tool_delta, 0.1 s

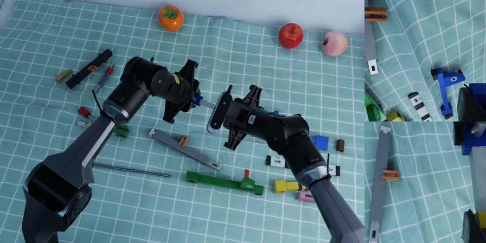R 103 804 391, -37 75 55, 40 -40 82, 18. L 25 812 432, 42 88 24, 39 -41 82, 24. Camera 1022, 0 91 42, 100 0 0

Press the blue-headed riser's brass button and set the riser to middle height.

R500500500500500500482 L497500502500500500476
